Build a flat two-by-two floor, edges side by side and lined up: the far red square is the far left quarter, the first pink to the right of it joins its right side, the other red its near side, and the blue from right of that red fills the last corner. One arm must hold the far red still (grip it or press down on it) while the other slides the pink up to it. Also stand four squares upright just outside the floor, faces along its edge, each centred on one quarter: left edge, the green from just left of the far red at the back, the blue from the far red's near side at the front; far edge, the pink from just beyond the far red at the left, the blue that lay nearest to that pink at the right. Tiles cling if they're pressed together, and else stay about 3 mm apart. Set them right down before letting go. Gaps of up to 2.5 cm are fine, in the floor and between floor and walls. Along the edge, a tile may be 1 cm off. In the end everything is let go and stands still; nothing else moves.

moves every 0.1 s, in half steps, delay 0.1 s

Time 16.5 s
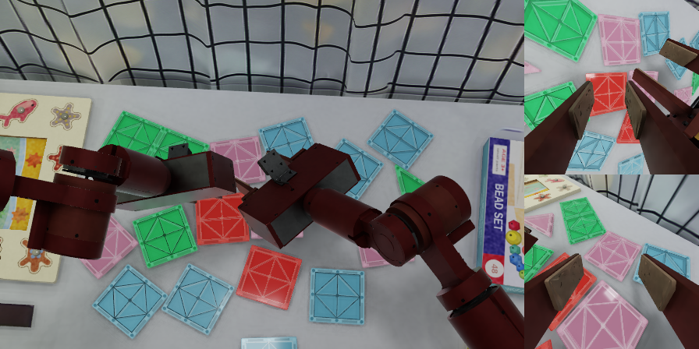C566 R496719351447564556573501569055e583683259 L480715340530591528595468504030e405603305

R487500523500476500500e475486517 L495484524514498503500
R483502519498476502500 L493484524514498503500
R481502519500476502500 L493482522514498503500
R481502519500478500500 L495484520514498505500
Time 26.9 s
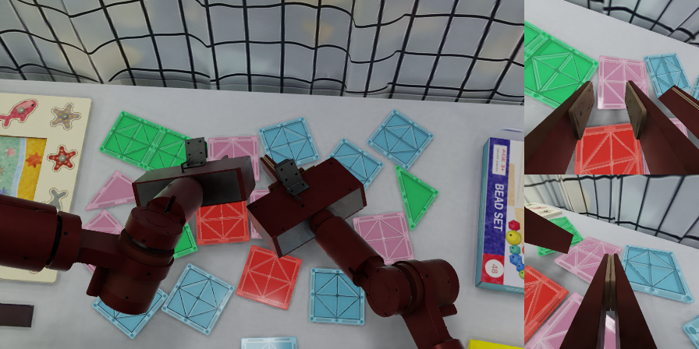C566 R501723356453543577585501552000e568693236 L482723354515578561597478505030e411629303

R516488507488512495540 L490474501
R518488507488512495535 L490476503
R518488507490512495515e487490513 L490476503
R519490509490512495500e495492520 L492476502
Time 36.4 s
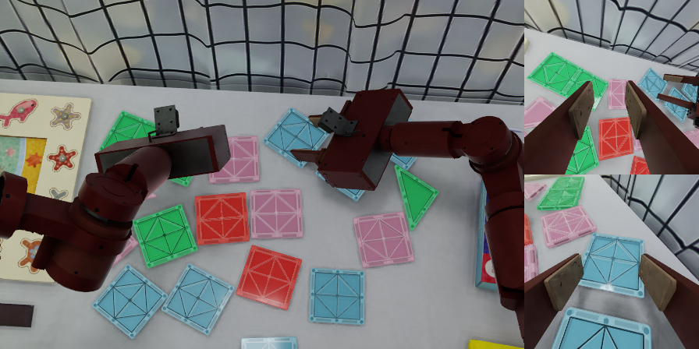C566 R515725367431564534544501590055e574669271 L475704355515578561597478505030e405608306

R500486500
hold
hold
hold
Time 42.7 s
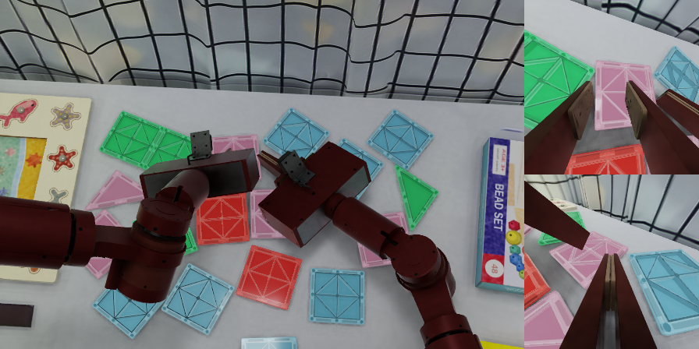C566 R499727359436541565572500570000e566689243 L483727358514578561598479506031e413634301

L508474502
L510474501
L512474501
L514474501
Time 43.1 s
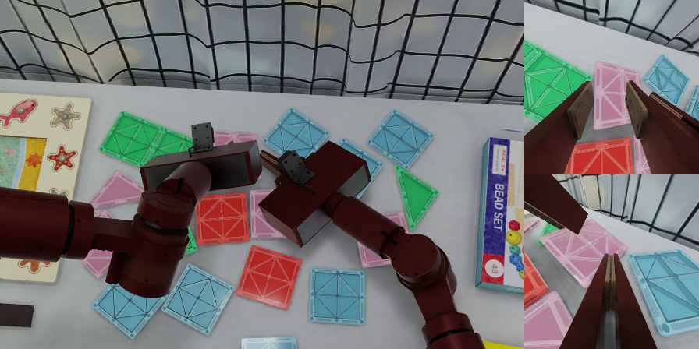C566 R499727359436541565572500570000e567689243 L484721359513578561598479506031e413630302

L516476499
L520478499
L522480501
L522482501
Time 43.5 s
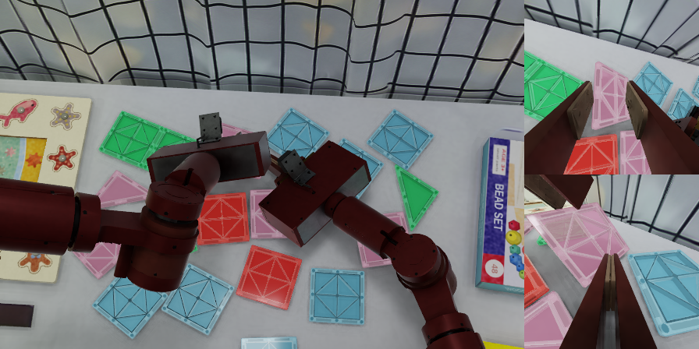C566 R499727359436541566572499570000e567689243 L488716360513577562598479505031e415627302

L522484499
L524484499
R502500498 L524486499
R504500500 L526488498
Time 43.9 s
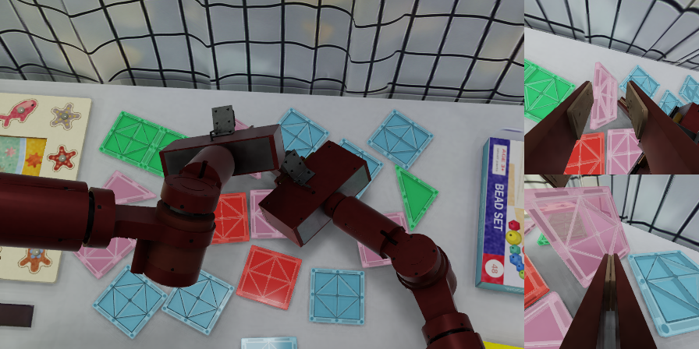C566 R499727359436541565571499570000e567689243 L492712360514577562598479505031e419625302

R508498500 L526490500
R510496499 L526492500e524488493
R512496501 L526494498e524492493
R512494501e520504503 L526496498
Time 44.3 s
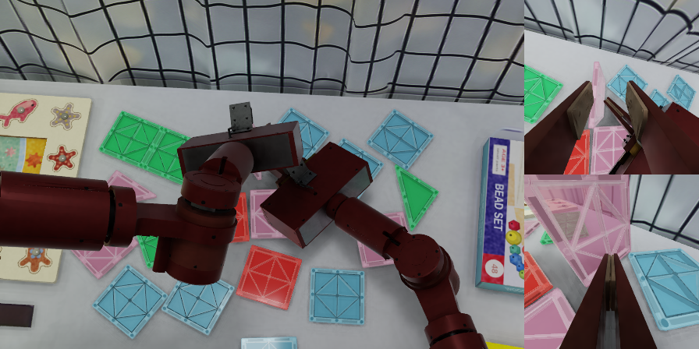C566 R500727358436541565571501570000e568690243 L498710359515577562597478505031e424624300

R508496502e518504503 L520498501
R504500500 L518500499
L516502499
L514502499
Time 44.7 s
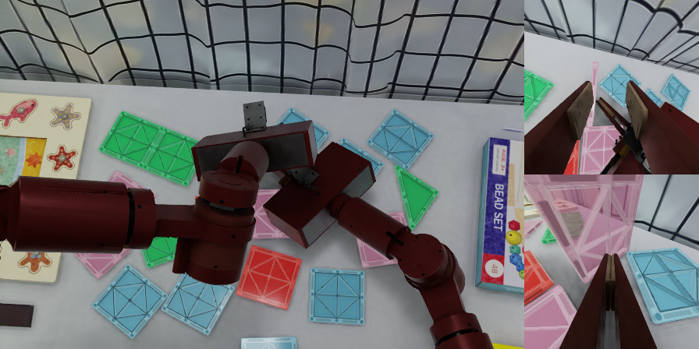C566 R501726358436541565571501570000e570690243 L502709359515577562597478505031e428625298

L508494500
L504488500
L500486500
L494490500
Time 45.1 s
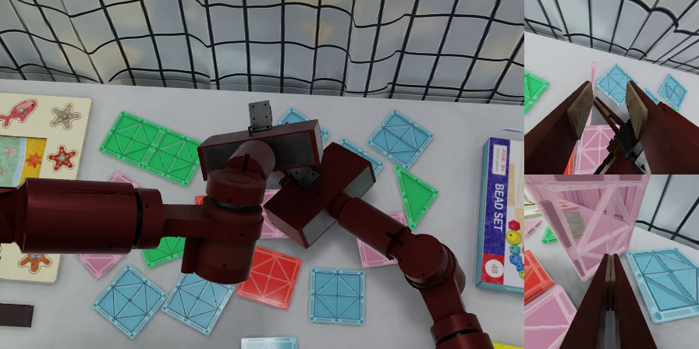C566 R501727358436541564571501571000e570690243 L504708359515578561597478505031e429625298

L490496501
L490498501
L490498501
L492498500
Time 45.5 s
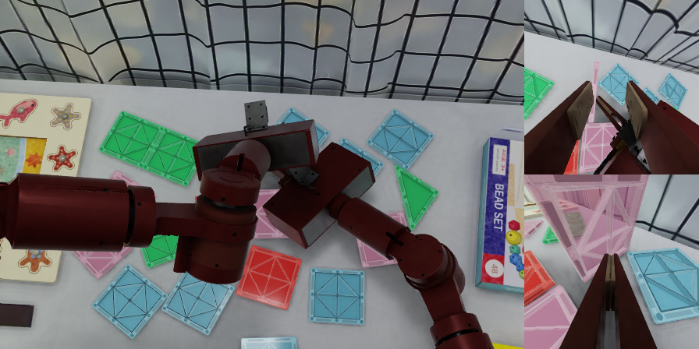C566 R501726358435541564571501571000e570690243 L502708359515578561597478505031e428623299

L492498500
L494496500
L494496500
L494496500
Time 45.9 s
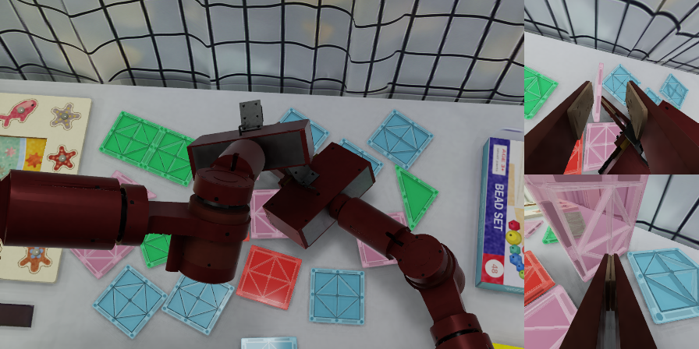C566 R501726358435541564571501571000e570690243 L501707359515578561597478505031e426623299

L494496500
L496496500
L496498500
L496498500
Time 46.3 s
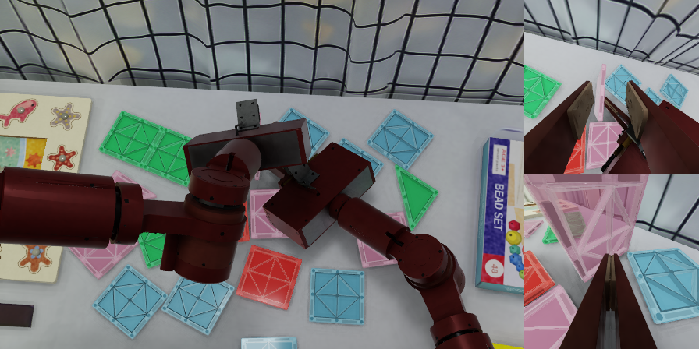C566 R501726358435541564571501571000e570690243 L500707358515578561597478505031e425622300

L496496502
L496496502
L496498500
L496498500
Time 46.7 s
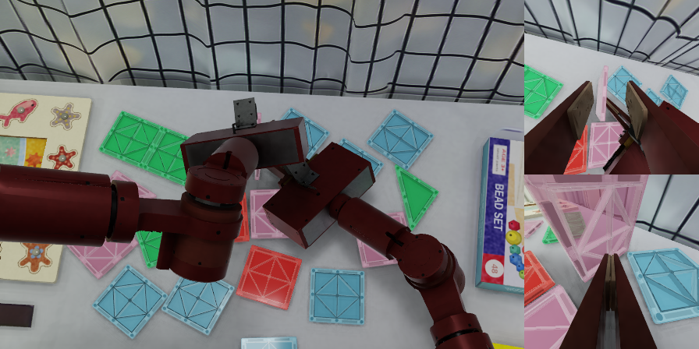C566 R501726358435541564571501571000e570690243 L499706359515578561597478505031e424621300

L496496500e496486502
L496496500e496484502
L496498500
hold
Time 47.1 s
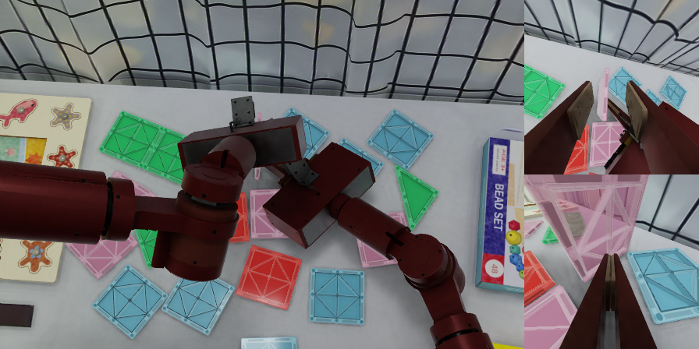C566 R501726358435541564571501571000e570690243 L498705359515578561597478505031e424620301

hold
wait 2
L500510504486508501500
L500520508474514502500
L499520510470510500500
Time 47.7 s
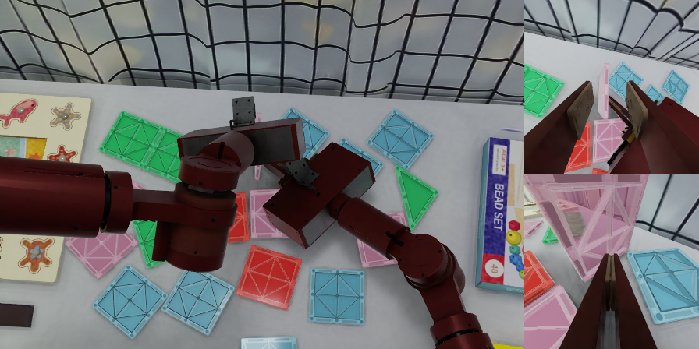C566 R501726358435541564571501571000e570690243 L498707359516582555598479501031e423620301

L500522506470510500500
L498524504482506499500
L494526502
L490526503e502502498
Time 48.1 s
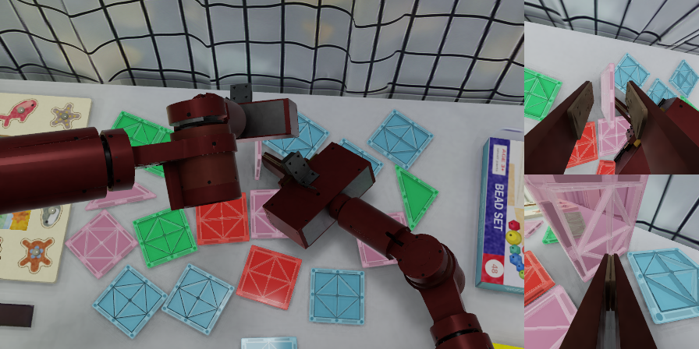C566 R501726358435541564571501571000e570690243 L497711361519589540598479499031e423622301

L490524503e500502500
L490524503500500500487
L490524503500500500487
R508496498 L496514500500500500478
